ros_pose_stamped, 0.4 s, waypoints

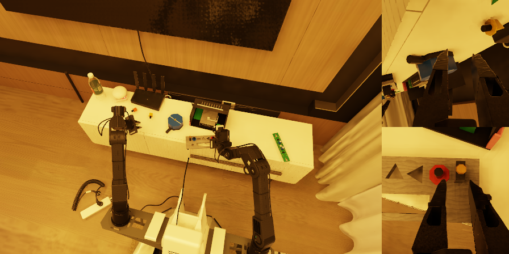R 469 -50 72, 68 21 -70, 30 -95 0, 19. L 453 411 67, 54 -37 -75, 79 52 32, 19. Camera -202 -51 1320, 49 12 -86, 24 -97 1
right_pose: {position: {x: 0.4694, y: -0.0501, z: 0.0717}, orientation: {x: -0.912, y: -0.141, z: -0.380, w: 0.058}}
right_gripper: {position: 0.0187}
left_pose: {position: {x: 0.4527, y: 0.4105, z: 0.0673}, orientation: {x: 0.489, y: 0.798, z: -0.017, w: 0.351}}
left_gripper: {position: 0.0192}

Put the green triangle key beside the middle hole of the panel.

right_pose: {position: {x: 0.4693, y: -0.0500, z: 0.0717}, orientation: {x: -0.912, y: -0.141, z: -0.380, w: 0.058}}
right_gripper: {position: 0.0200}
left_pose: {position: {x: 0.4511, y: 0.4781, z: 0.0466}, orientation: {x: 0.339, y: 0.875, z: -0.082, w: 0.336}}
left_gripper: {position: 0.0201}
